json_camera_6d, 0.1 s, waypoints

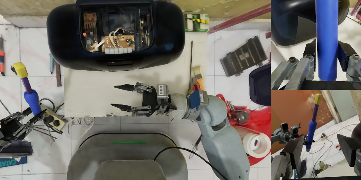R -58 17 418, -98 -17 -8, 12 -90 42, 56. L -336 65 501, 69 -64 34, 72 67 -19, 29. Camera 874, 5 2 -100
{"right": {"position": [-0.058, 0.017, 0.418], "rotation": [0.141, -0.407, -0.902, 0.118, -0.898, 0.424], "gripper": 0.056}, "left": {"position": [-0.336, 0.065, 0.501], "rotation": [0.106, -0.370, -0.923, 0.720, 0.669, -0.185], "gripper": 0.029}}

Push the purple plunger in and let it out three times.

{"right": {"position": [-0.114, 0.059, 0.405], "rotation": [0.135, -0.427, -0.894, 0.006, -0.902, 0.432], "gripper": 0.056}, "left": {"position": [-0.257, 0.126, 0.500], "rotation": [0.019, -0.276, -0.961, 0.547, 0.807, -0.221], "gripper": 0.000}}
